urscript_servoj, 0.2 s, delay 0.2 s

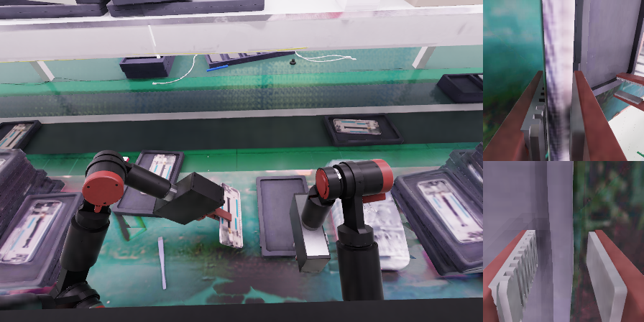R joints 117 -118 -102 -100 -26 132 97, 305 -127 39, -1 -1 -100, -100 0 1, 26. L joints -105 -98 130 -122 -34 105 -61, 375 55 94, 0 -65 -76, 0 -76 65, 8. Torso joints 485. Base. Head 0 50. Camera 106 1 627, 65 1 -76, -2 -100 -3
servoj([2.0490, -2.0650, -1.7793, -1.7520, -0.4466, 2.3102, 1.6914]) # right
rq_move(160) # right
servoj([-1.8291, -1.7097, 2.2723, -2.1297, -0.5902, 1.8332, -1.0613]) # left
rq_move(226) # left
set_torso([0.485])
set_base([0.000, 0.000, 0.0000])
set_head([0.0000, 0.8715])

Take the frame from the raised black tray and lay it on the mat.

servoj([2.0471, -2.0663, -1.8372, -1.8468, -0.4691, 2.3188, 1.6912]) # right
rq_move(103) # right
servoj([-1.8111, -1.7016, 2.2736, -2.1166, -0.5806, 1.8076, -1.0386]) # left
rq_move(249) # left
set_base([0.000, 0.000, 0.0004])
